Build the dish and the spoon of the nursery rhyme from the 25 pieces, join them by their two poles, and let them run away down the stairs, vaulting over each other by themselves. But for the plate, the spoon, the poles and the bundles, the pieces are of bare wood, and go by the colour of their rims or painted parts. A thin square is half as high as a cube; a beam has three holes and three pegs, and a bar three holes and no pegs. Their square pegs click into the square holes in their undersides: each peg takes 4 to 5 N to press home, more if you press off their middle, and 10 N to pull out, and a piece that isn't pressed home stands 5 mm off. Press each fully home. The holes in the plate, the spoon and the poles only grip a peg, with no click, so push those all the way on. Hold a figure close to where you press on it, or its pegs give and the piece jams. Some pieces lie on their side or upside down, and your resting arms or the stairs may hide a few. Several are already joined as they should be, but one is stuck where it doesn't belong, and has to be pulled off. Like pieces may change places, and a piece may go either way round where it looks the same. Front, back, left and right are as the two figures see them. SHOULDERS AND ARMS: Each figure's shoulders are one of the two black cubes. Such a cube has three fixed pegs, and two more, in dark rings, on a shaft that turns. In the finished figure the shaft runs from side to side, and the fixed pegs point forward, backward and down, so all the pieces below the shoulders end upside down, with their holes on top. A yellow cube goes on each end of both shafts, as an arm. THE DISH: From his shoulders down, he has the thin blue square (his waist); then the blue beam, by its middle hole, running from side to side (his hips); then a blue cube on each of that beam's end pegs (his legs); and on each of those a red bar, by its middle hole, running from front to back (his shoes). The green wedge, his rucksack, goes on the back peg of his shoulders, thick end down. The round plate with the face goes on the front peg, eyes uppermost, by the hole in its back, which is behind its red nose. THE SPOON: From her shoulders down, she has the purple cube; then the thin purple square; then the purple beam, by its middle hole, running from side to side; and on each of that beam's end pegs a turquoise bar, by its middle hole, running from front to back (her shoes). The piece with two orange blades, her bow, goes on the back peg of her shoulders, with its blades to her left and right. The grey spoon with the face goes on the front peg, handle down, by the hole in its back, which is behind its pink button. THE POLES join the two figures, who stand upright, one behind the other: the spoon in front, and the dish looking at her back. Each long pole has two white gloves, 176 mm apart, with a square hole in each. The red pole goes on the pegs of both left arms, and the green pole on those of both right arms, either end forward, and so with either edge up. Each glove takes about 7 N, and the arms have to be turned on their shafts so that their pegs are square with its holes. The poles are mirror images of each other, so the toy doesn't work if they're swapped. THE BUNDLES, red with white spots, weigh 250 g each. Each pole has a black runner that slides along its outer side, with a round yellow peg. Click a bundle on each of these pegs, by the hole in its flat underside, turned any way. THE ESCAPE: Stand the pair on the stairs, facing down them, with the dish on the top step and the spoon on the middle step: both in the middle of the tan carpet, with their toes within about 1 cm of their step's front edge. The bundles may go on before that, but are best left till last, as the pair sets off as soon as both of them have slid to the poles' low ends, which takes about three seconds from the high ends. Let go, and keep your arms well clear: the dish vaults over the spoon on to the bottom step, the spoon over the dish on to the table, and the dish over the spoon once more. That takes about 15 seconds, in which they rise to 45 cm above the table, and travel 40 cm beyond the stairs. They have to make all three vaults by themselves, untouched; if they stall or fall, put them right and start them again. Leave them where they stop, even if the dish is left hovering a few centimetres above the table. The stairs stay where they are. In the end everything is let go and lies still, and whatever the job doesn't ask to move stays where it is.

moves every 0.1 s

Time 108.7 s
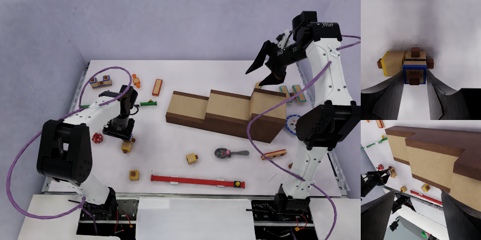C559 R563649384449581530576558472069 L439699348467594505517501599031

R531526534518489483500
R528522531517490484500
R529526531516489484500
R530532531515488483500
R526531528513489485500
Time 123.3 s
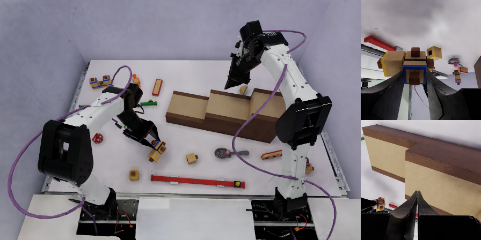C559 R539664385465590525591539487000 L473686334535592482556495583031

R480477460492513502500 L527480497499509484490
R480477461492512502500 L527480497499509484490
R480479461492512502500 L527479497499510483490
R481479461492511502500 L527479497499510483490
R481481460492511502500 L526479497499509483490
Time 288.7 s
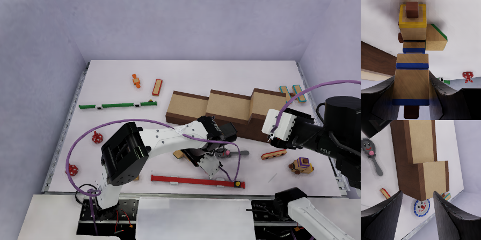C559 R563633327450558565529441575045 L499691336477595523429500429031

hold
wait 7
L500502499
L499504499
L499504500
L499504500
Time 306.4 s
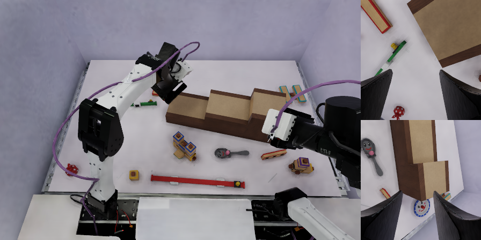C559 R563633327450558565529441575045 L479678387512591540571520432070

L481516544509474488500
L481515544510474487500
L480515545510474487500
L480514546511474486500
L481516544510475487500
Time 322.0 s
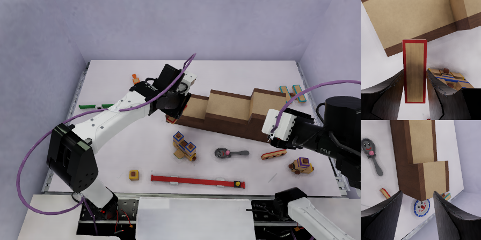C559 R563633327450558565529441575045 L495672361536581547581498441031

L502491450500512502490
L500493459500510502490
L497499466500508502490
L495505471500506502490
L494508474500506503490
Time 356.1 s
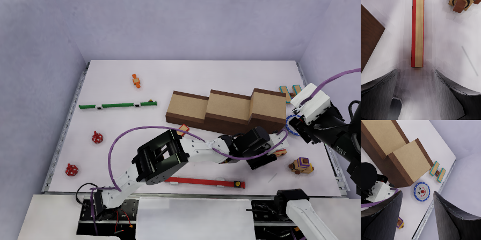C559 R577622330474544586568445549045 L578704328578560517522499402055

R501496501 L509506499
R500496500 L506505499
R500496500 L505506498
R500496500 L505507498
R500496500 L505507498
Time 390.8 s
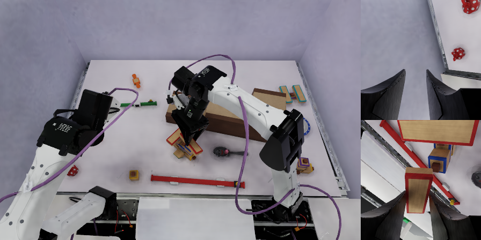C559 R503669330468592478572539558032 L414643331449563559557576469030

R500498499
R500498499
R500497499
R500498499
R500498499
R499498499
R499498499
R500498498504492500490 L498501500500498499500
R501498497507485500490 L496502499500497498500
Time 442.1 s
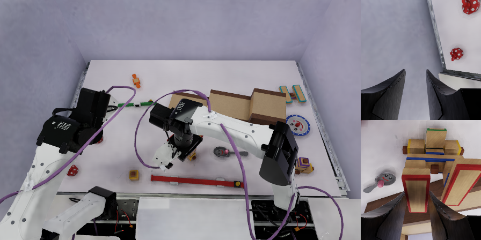C559 R504680331500600502426498567031 L413644331448564557560575471030

R506505494499500496490
R506505494499500496490
R506505495499500496490
R506505495499500496490
R506505494499500496490
R505505494499500496490
R505505494499500496490
R506505495499500496490
R505505495500500496490
R505505495500500496490
R505505494499500496490
R506505495499500496490
R506505495499500496490
R506505495499500496490
R506505495499500496490
R506504494500500496490
R506503494499500496490
R506504494500500497490
R507505495500500496490
R506505495500500497490
R507505495499500496490
R507505495499500496490
R507505494499500496490
R506505494499500496490
R507505494499500496490
R507505494499500496490
R507505494499500496490
R507505494499500496490
R507505494499500496490
R506505494499500496490
R506505493499500496490
R506505494499500496490
R507505494499500496490
R507505494499500496490
R507505494499500496490
R506505494499500496490
R507505494499500496490
R507505494499500496490
R506504494499500496490
R506503494499500496490
R506503493499500496490
R506504494499500496490
R505505494500500497490
R505505495500500497490
R506505495500500496490
R507505495499500496490
R507505495499500496490
R507505494499500496490
R507505494499500496490
R507505494499500496490
R507505494499500496490
R507505494499500496490
R506505494499500496490
R507505494499500496490
R506505494499500496490
R506505494499500496490
R507505494499500496490
R506505494499500496490
R507505494499500496490
R506505494499500496490
R507505494499500496490
R506504494499500496490
R506503494499500496490
R506503493499500496490
R506504494499500496490
R505505494500500496490
R505505495500500497490
R505505495500500497490
R506505495499500496490
R507505495499500496490
R507505494499500496490
R506505494499500496490
R506505494499500496490
R507505494499500496490
R507505494499500496490
R506505494499500496490
R507505494499500496490
R507505494499500496490
R507505494499500496490
R506505494499500496490
R507505494499500496490
R507505494499500496490
R507505494499500496490
R506505494499500496490
R506504493499500496490
R506503494499500496490
R506503495499500496490
R506504496500500497490
R506505495500500497490
R506505495500500497490
R506505496499500496490
R506505496499500496490
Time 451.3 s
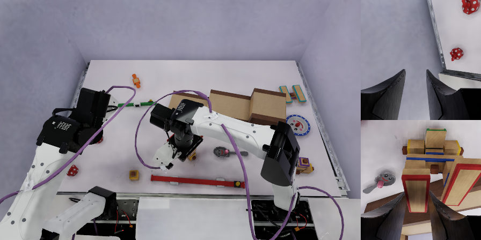C559 R504680331499600503426497567031 L413644331448564557560575471030

R506505496499500496490
R506505496499500496490
R506505496499500496490
R506505495499500496490
R506505496499500496490
R506505496499500496490
R506505495499500496490
R506505496499500496490
R506505496499500496490
R506505496499500496490
R506505496499500496490
R506505496499500496490
R506505496499500496490
R506505496499500496490
R506505496499500496490
R506504494499500496490
R507502493499500496490
R507503493499500496490
R507504493499500496490
R507504493499500496490
R507505493499500496490
R506505494499501496490
R506504494499501497490
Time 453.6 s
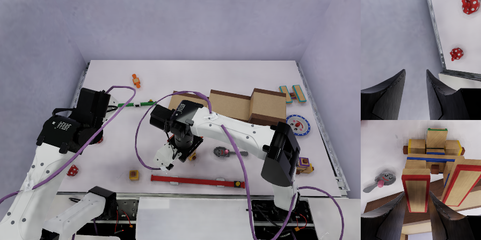C559 R505680331500600504425497567031 L413644331448564557560575471030

R506504494498501497490
R506504494498501497490
R506504494498501497490
R506504494498501497490
R506504494498501497490
R506504494498501497490
R505504494498501497490
R505504494498501497490
R506504494498501497490
R506504494498501497490
R506504494498501497490
R505504494498501497490
R506504494498501497490
R506504494498501497490
R506504494498501497490
R506504494498501497490
R507503493498501497490
R507503493498501497490
R507504493498501497490
R507505493498501497490
R507505493498501497490
R507505493498501496490
R507505493498501496490
R507505493498501496490
R507505493498501496490
R507505493498501496490
R507505493498501496490
R507505493498501496490
R507505493498501496490
R507505493498501496490
R507505493498501496490
R507505493498501496490
R507505493498501496490
R507505493498501496490
R507505493498501496490
R507505493498501496490
R507505493498501496490
R507505493498501496490
R507504493498501496490
R507502493498501496490
R507503493498501496490
R507504493498501496490
R507504493498501496490
R507505493498501496490
R507505493498501496490
R507505493498501496490
R507505493498501496490
R507505493498501496490
R507505493498501496490
R507505493498501496490
R507504493498501496490
R507504493498501496490
R507504493498501496490
R507505493498501496490
R507505493498501496490
R507505493498501496490
R507504493498501496490
R507504493498501496490
R507505493498501496490
R507505493498501496490
R507504493498501496490
R507503492498501496490
R507502492498501496490
R507503492498501496490
R507504493498501496490
R507504492498501496490
R507505492498501496490
R507505492498501496490
R507505492498501496490
R507505492498501496490
R507505493498501496490
R507505492498501496490
R507505492498501496490
R507505492498501496490
R507505493498501496490
R507505492498501496490
R507505492498501496490
R507505492498501496490
R507505493498501496490
R507505493498501496490
R507505492498501496490
R507505492498501496490
R507505492498501496490
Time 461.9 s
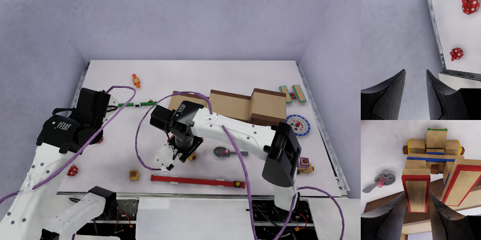C559 R505680331499600504425497566031 L413644331448564557560575471030

R507505492498501496490
R507503492498501496490
R507502492498501496490
R507503492498501496490
R507504492498501496490
R507504492498501496490
R507505492498501497490
R507505492498501496490
R507505492498501496490
R507505492497501496490
R507505492497501496490
R507505492497501496490
R507505492497501496490
R507504492497501496490
R507504492497501496490
R507505492497501496490
R507505492497501496490
R507505492497501496490
R507505492497501496490
R507505492497501496490
R507505492497501496490
R507505492497501496490
R507505492497501496490
R507505492497501496490
R506503492501501497490
R506502492504500497490
R506503493504500497490
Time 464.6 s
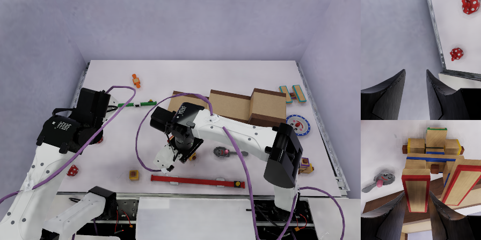C559 R505680331499600507425495566031 L413644331448564557560575471030

R506504493502501497490
R505504494
R504505494
R504505494
R504505494
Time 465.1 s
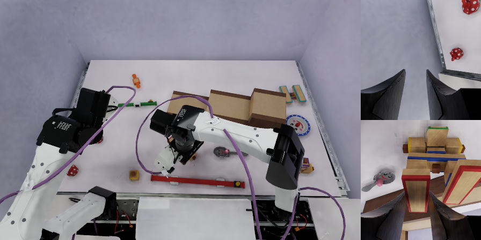C559 R505680330500600509425494566031 L413644331448564557560575471030

R504505494
R504505494
R504505494
R504505494
R504505494
R504505494
R504505494
R504505494
R504505494
R504505494
R504505494
R504505494
R504505494
R504505494
R504505494
R505505494
R505504494
R505505494
R505505494
R505505494
R505505494
R505505494499501497490
R505505494499501498490
R505505494499501497490
R505505494498501498490
R505505494498501497490
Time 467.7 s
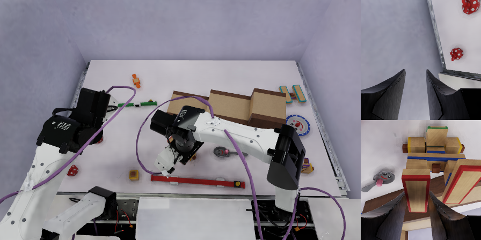C559 R505680330500599510425493566031 L413644331448564557560575471030

R505505494498501497490
R505505494498501497490
R505505494498501497490
R505505494498501497490
R505505494498501497490
R505505494498501497490
R505505494498501497490
R505505494498501497490
R505505494498501497490
R505505494498501497490
R505505494498501497490
R505505494498501497490
R505505494498501497490
R505505494498501497490
R505505494498501497490
R505505494498501497490
R505505494498501497490
R505505494498501497490
R505505494498501497490
R505505494498501497490
R505505494498501497490
R505505494498501497490
R505505494498501497490
R505505494498501497490
R505505494498501497490
R505505494498501497490
R505505494498501497490
R505505494498501497490
R505505494498501497490
R505505494498501497490
R505505494498501497490
R505505494498501497490
R505504493498501497490
R505504493498501497490
R505505493498501497490
R505505493498501497490
R505505493498501497490
R505505493498501497490
R505505493498501497490
R505505494498501497490
R505505493498501498490
R505505493497501498490
R505505493497501497490
R505505493497501497490
R505505493497501497490
R505505493497501497490
R505505493497501497490
R505505493497501497490
R505505493497501497490
R505505493497501497490
R505505493497501497490
R505505493497501497490
R505505493497501497490
R505505493497501497490
R505505493497501497490
R505505493497501497490
R505505493497501497490
R505505493497501497490
R505505493497501497490
R505505493497501497490
R505505493497501497490
R505505493497501497490
R505505493497501497490
R505505493497501497490
R505505493497501497490
R505505493497501497490
R505505493497501497490
R505505493497501497490
R505505493497501497490
R505505493497501497490
R505505493497501497490
R505505493497501497490
R505505493497501497490
R505505493497501497490
R505504493497501497490
R505504493497501497490
R505505493497501497490
R505505493497501497490
R505505493497501497490
R505505493497501497490
R505505493497501497490
R505505493497501497490
R505505493497501497490
R505505493497501497490
R505505493497501497490
R505505493497501497490
R505505493497501497490
R505505493497501497490
R505505493497501497490
R505505493497501497490
R505505493497501497490
R505505493497501497490
R505505493497501497490
R505505493497501497490
R505505493497501497490
R506505493497501497490
R506505493497501497490
R506505493497501497490
R506505493497501497490
R506505493497501497490
R506505493497501497490
R506505493497501497490
R505505493497501497490
R505505493497501497490
R506505493497501497490
R506505493497501497490
R505505493497501497490
R505505493497501497490
R506505493497501497490
R506505493497501497490
R506505493497501497490
R506505493497501497490
R506505493497501497490
R505505493497501497490
R506505493497501497490
R505505493497501497490
R505504493497501497490
R505504493497501497490
R505505493497501497490
R505505493497501497490
R505505493497501497490
R505505493497501497490
R505505493497501497490
R505505493497501497490
R505505493497501497490
R505505493497501497490
R505505493497501497490
R505505493497501497490
R505505493497501497490
R505505493497501497490
R505505493497501497490
R505505493497501497490
R505505493497501497490
R505505493497501497490
R505505493497501497490
R505505493497501497490
R506507492497501497490
R506510490497501497490
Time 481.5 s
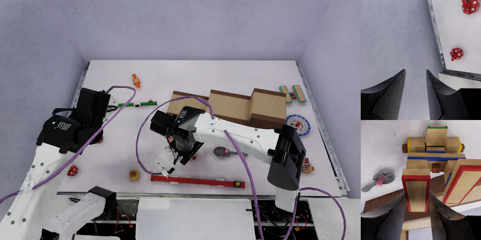C559 R505680330499599511425492566031 L413644331448564557560575471030

R507512489497501497490
R507512489497501497490
R506512490496501497490
R505512492496501496490
R505512492496501496490
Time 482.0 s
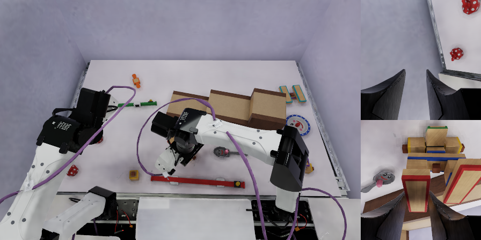C559 R505680330498599512425491565031 L413644331448564557560575471030

R505512492496501496490
R505512492496501496490
R505512492496501496490
R505512492496501496490
R505512492496501496490
R505512492496501496490
R505512492496501496490
R505512492496501496490
R505512492496501496490
R505512492496501496490
R505512492496501496490
R505512492496501496490
R505512492496501496490
R505512492496501496490
R504504491496501496490
R503496490496501496490
R503494490496501496490
R502491491496501497490
R501492492497501498490
R501492492497501499490
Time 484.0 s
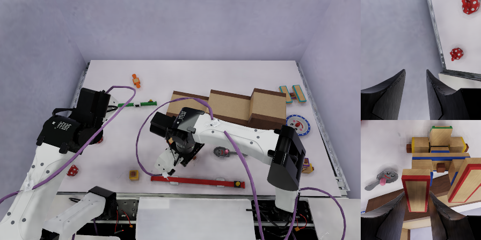C559 R506680329502599510425495566031 L413644331448564557560575471030

R500495493
R498497494
R497498495
R497500495
R497501495
R497502495
R497503495
R497503495
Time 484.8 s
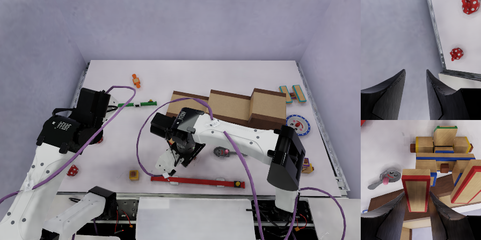C559 R507680328503600509425496566031 L413644331448564557560575471030

R497503495
R497503495
R497503495
R497503496
R497503496
R497502496
R497502496
R497503496
R497502496
R497502496
R497503496
R497503496
R497502496
R497502496
R497503496
R497503496
R497502496
R495502498498498501490
R493502500498497501490
R492502501498497501490
R492502501498497501490
R492503500498497502490
R492504499498497502490
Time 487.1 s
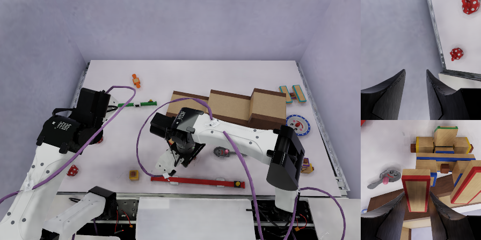C559 R507680328504600509425497566031 L413644331448564557560575471030

R492504499498497502490
R492504499498497502490
R492504499498498502490
R492504499498498502490
R492504499498498502490
R492504499498498502490
R492504499498498502490
R492504499498498502490
R492504499498498502490
R492504499498498502490
R492504499498498502490
R492504499498498502490
R492504499498498502490
R492504499498498502490
R492504499498498502490
R492504499498498502490
R492504499498498502490
R492504499498498502490
R492503500498497502490
R493502501498497503490
R493503501499497503490
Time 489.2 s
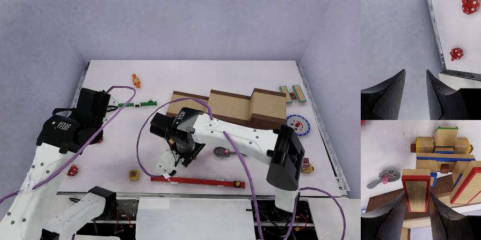C559 R507680328504600509424497565031 L413644331448564557560575471030

R493504501499498503490
R493504500498498503490
R493504500498498503490
R493504500499498503490
R493504500499498503490
R493504500498498503490
R493504500498498503490
R493504500499498503490
R493504500499498503490
R493504501499498503490
R493504501498498503490
R493504500498498503490
R493504500499498503490
R493504501499499503490
R493504501498498503490
R493504500498498503490
R493504500499498503490
R493504500499499503490
R493504500499499503490
R493504501498499503490
R493503501498499503490
R493502501498499503490
R493503501498499503490
R492504501498499503490
R493504501498499503490
R493504501498499503490
R493504501498499503490
R493504501498499503490
R493504501498499503490
R493504501498499503490
R493504501498499503490
R493504501498499503490
R493504501498499503490
R493504501498499503490
R493504501498499503490
R493504501498499503490
R493504501498499503490
R493504501498499503490
R493504501498499503490
R493504501498499503490
R493504501498499503490
R493504501498499503490
R493504501498499503490
R492503501497500502490
R492502502497501501490
R492503502497501502490
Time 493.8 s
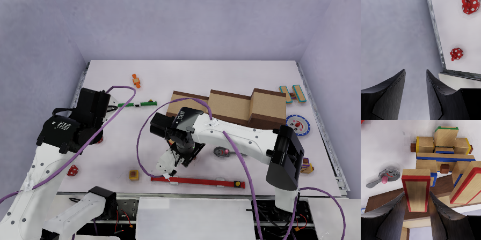C559 R507680328505600509423498564031 L413644331448564557560575471030

R492504501497501502490
R493504501497501502490
R493505501497501502490
R493505501497500502490
R493505501497500503490
R493505501497501503490
R493505501497500503490
R493505501497500503490
R493505501497500503490
R493505501497500503490
R493505501497500503490
R493505501498500503490
R493505501498500503490
R493505501497500503490
R493505501497500502490
R493505501497500503490
R493505501498500503490
R493505501498500503490
R493505501498500503490
R493505501497500503490
R493504501498500503490
R493502501498499503490
R493503501498499503490
R493504501498499503490
R493504501498499503490
R493505501498499503490
R493505501498499503490
R493505501498499503490
R493505501498499503490
R493505501498499503490
R493505501498499503490
R493505501498499503490
R493505501498499503490
R493505501498499503490
R493505501498499503490
R493505501498499503490
R493505501498499503490
R493505501498499503490
R493505501498499503490
R493505501498499503490
R493505501498499503490
R493505501498499503490
R493505501498499503490
R493504501498499503490
R492502502497500503490
R492503502497500503490
R492504502497500503490
R492505501498499503490
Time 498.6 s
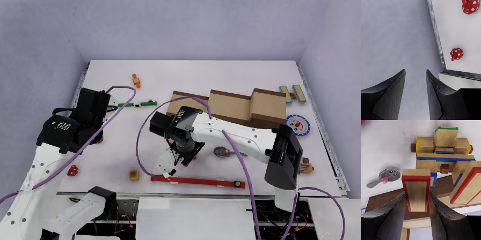C559 R507680329505600508424499565031 L413644331448564557560575471030

R493505502498499502490
R493505502498499502490
R493505502498499503490
R493505501498499503490
R493505501498499502490
R493505501498499502490
R493505502498499503490
R493505502498499503490
R493505502498499502490
R493505501498499502490
R493505501498499502490
R493505502498499503490
R493505502498499502490
R493505502498499502490
R493505502498499503490
R493505501498499502490
R493505501498499502490
R493505502498499502490
R492504502498499502490
R492502502497499502490
R492503502497499502490
R492504501497499502490
R493505501498499503490
R493505501498499503490
R493505501498499502490
R493505501498499502490
R493505501498499503490
R493505501498499503490
R493505501498499503490
R493505501498499502490
R493505501498499502490
R493505501498499502490
R493505501498499503490
R493505501498499503490
R493505501498499502490
R493505501498499502490
R493505501498499503490
R493505501498499503490
R493505501498499503490
R493505501498499503490
R493505501498499502490
R493504502498499502490
R492503502497499502490
R492503502498499502490
R492504502498499502490
